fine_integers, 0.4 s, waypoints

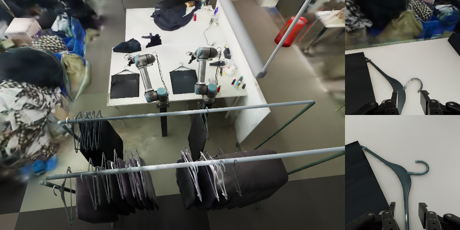R 726 -166 147, 22 35 -91, 87 -48 3, 41. L 736 738 182, 41 58 -71, 90 -40 19, 40. Camera -1265 346 2014, 50 -7 -86, -11 -99 2
72616,-16573,14673,-24863,-14754,-5655,4069,73576,73810,18202,-21922,-15555,-10516,3951

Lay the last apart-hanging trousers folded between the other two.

71183,-17467,22550,-24885,-14731,-5696,4021,71296,78623,36869,-19060,-17927,-14452,3998
